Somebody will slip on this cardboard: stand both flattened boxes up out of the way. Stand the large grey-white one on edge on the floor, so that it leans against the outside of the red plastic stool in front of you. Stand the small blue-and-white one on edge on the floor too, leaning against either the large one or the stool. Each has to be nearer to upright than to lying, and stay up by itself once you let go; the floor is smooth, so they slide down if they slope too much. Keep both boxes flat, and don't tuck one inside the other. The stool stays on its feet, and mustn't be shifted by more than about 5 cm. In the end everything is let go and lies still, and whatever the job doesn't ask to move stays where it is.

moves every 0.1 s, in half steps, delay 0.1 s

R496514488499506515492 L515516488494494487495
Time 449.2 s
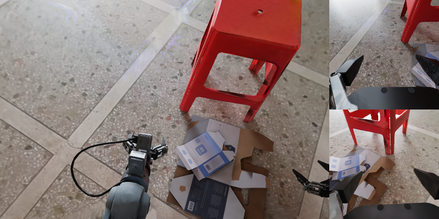C562 R631683295476556579596500529102e662593159 L498684322512557581599501485101e468630173

R489528477496512530492 L529532478487490476495
R490542469494514536487 L534542474484488473491
R491540471496514535491 L530538474486488474494e510502497
R491542470496516535487 L531540473486488474490e496498499
R490542469495516534491 L533544471484490473493
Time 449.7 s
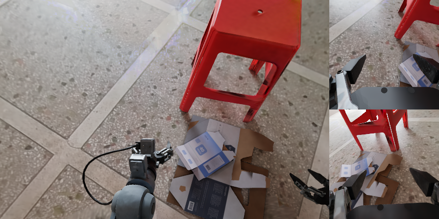C562 R628690288469550581594530518085e656597156 L506692316518563576597477496091e474631172

R489540471494516536487 L538544471485490471490
R491540471496514537491 L535542472485488471493e504500499
R493540472497514533488 L531542473484488473491e489498502
R493540472496514530492 L530540474485490476494
R488538473495514534488 L532540475486490474491
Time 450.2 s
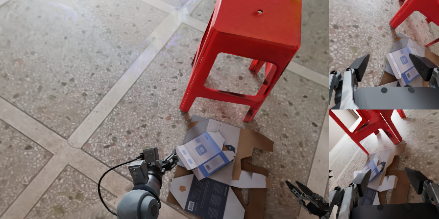C562 R625699281465542584581558505067e649604155 L515702309528567569588453510078e475632171

R488540473496514537491 L535542472484488473493e497500503
R488548475496514535487 L531544471482488473490e483498507
R487554476495516534491 L536544470484490473493
R482558483495516534493 L532542475486490474490
R481556487496512530500 L529536478487490476493e487500508
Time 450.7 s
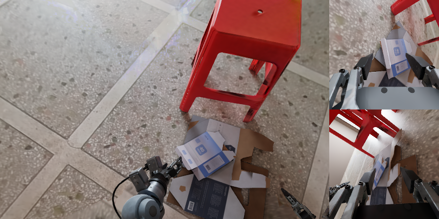C562 R622708276463534587561579495052e642611156 L523711303537568563573437525066e476632172

R486542493497508522500 L513526486490492486500e466496512
R492536497497506516500 L513520487494496492493
R491530501498506512500 L517516489494498492494
R490528503499506510500 L512514489494498492500e482498509
R489522501499504510500 L511510493496496492500e475498510
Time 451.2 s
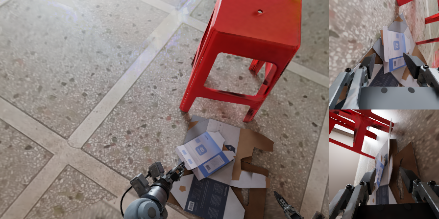C562 R618718275464530589546588489050e636619161 L528716300543567561562429534056e474632173

R493518502499502508500 L506512494498498495500
R496516501500502506500 L509510493496500494500
R493516502500504506500 L506508496
R493516502498504506500 L503506497497498497500
R493514502498502506500 L506508496498496495500e487498506
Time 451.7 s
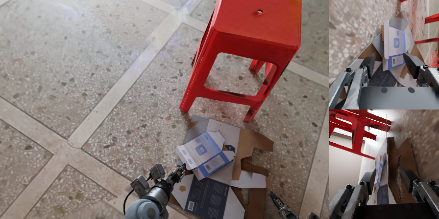C562 R617722275464528589541591488050e634623163 L529718299545567560559428536056e471632174

R497508501 L503506497e487498506
R497504501 L501504496
hold
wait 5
R492504518 L514518515
R483508536499500497500 L525534532
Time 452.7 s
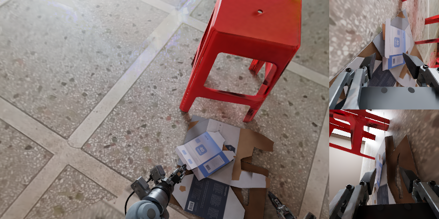C562 R616724276464528589539591487050e633624165 L530720299545566560557427538056e471632176

R479510548501500498483 L532546541500500500491
R479508548501500498483 L532550543500500500491
R484510539501500498485 L527546537498500499487e510524556
R487508531500500500493 L524542534497500501491e503520554
R492510525e508510520 L517532525499500502495
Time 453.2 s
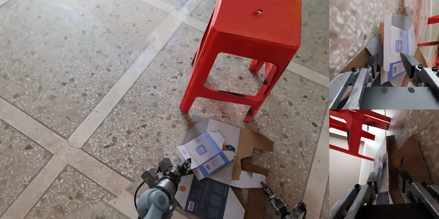C562 R612726286465529589540591487031e631629170 L538730309545566560557427537042e476639187

R491508520e511508518 L513526517
R497504509501498498469 L506514506500500500460
R501502503501500498470 L501506503500500500460e493500508
R504502499501500498481 L500502500500500500471e492498506
L498502499500500500487
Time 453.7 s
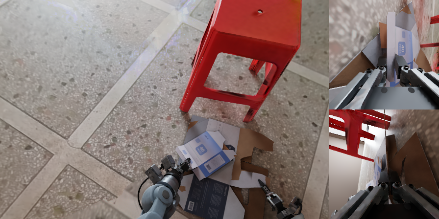C562 R611727289465529589540591487003e631630172 L540733311545566560557427537014e476641192

L498502499500500500487
L496502499500500500487
L494472500
L491442501499502502490
L494420506
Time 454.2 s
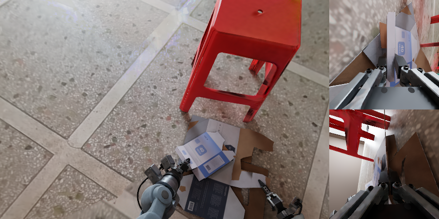C562 R611727289465529589540591487003e631630172 L539731310545567559558428538014e474640191

L497446508
L494450506504502501490
L484442503503504503490e465484492
L480422508505506504490e458482492
Re514496503 L478422507506508506490
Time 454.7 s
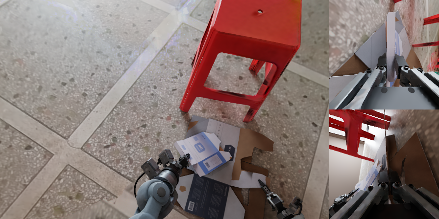C562 R611727289465528589540591487003e632630172 L536714312545567559561429535014e468637188

Re514496503 L478424507507508505490
L476434509507508505490
L471436509506510506490
L467434510507512509490
L466434514507510509490
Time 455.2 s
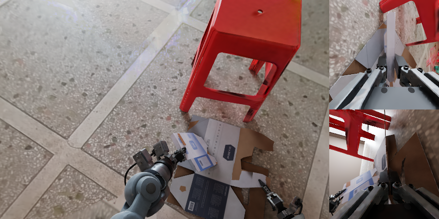C562 R611727289465528589541590487003e633630173 L529698313546567558568431526014e458632188

L478456507504506506490e449474518
L483466507504508506490e443472523
L482470504506510506490
L483468507504508506490
L486476504503506503490
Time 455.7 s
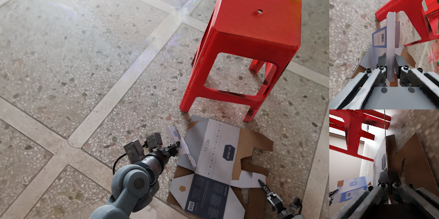C562 R611727289465528589540591487003e633630173 L523689315546568557573434518014e447626192

L489478507503506503490e461474520
L490482505503504503490e459472522
Re511498504 L492484504503504503490
Re512496502 L496486499501504503490
L495486502503504503490
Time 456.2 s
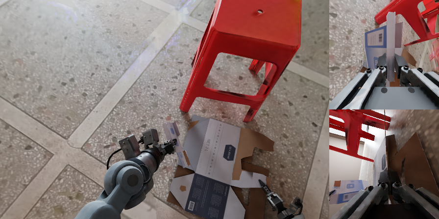C562 R611727289465528589540591487003e634629173 L521686316546568557575436515014e441622195

L492484504e474478514
L497490503e476482513
L502494501
L504498499
hold
